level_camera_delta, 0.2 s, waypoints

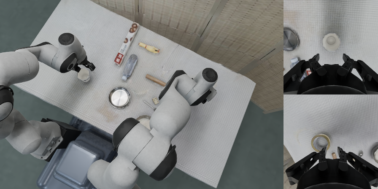R 289 1147 279, 0 100 -1, -70 -1 -71, 40. L -335 1157 453, 0 100 0, -87 0 48, 85. Camera 1271, 0 97 23, 100 0 0

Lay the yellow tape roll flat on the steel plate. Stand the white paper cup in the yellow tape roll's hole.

R510521508501503500499 L502505502500501499500
